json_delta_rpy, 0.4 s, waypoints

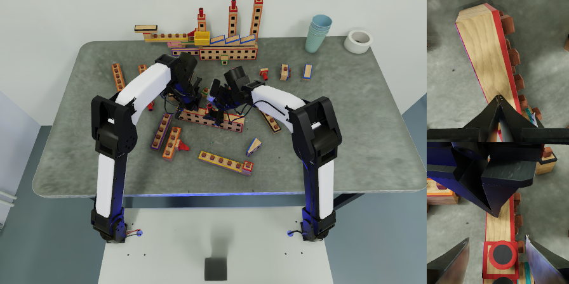R 410 21 77, 16 69 -71, 97 -24 -1, 52. L 418 62 76, 7 -25 -97, 86 -47 18, 0. Camera -125 -9 823, 48 1 -88, -1 -100 -1

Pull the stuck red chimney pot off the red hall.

{"right": {"position": {"x": 1.9, "y": -0.9, "z": -1.0}, "rotation": {"roll": -0.2, "pitch": -0.3, "yaw": -0.6}, "grip": 0.58}, "left": {"position": {"x": -9.5, "y": 10.4, "z": -25.3}, "rotation": {"roll": 4.3, "pitch": 3.3, "yaw": 0.1}}}
